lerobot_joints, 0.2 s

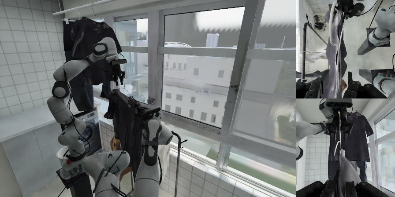R joints 55 -98 -65 -162 31 139 -85, 340 -129 1664, 15 94 31, 99 -15 -4, 13. L joints -56 -21 31 -77 -9 66 62, 348 67 1795, -5 -34 -94, -100 8 2, 39. Camera -344 -856 2104, 69 63 -36, 67 -74 0
{"right_j1.pos": 55.2, "right_j2.pos": -98.3, "right_j3.pos": -65.0, "right_j4.pos": -161.7, "right_j5.pos": 30.6, "right_j6.pos": 138.6, "right_j7.pos": -84.6, "right_grip.pos": 15, "left_j1.pos": -56.0, "left_j2.pos": -20.9, "left_j3.pos": 30.7, "left_j4.pos": -76.7, "left_j5.pos": -9.3, "left_j6.pos": 65.6, "left_j7.pos": 62.4, "left_grip.pos": 44}

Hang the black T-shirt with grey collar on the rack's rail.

{"right_j1.pos": 55.0, "right_j2.pos": -98.4, "right_j3.pos": -65.0, "right_j4.pos": -161.8, "right_j5.pos": 30.6, "right_j6.pos": 138.7, "right_j7.pos": -84.6, "right_grip.pos": 0, "left_j1.pos": -55.0, "left_j2.pos": -24.8, "left_j3.pos": 28.1, "left_j4.pos": -85.2, "left_j5.pos": -7.8, "left_j6.pos": 71.6, "left_j7.pos": 61.9, "left_grip.pos": 45}
